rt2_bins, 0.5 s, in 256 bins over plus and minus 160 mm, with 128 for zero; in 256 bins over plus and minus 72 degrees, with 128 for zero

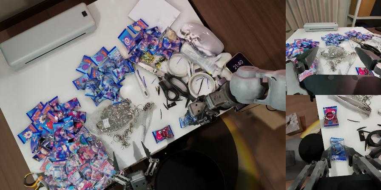R 536 -17 23, 4 47 -88, 100 -9 0, 33. L 541 213 146, 95 -15 -27, -15 -99 1, 88. Camera 450 210 1214, 20 -11 -98, -48 -88 0

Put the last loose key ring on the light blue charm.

0 126 123 157 128 128 128 162 128 128 128 128 128 128 0
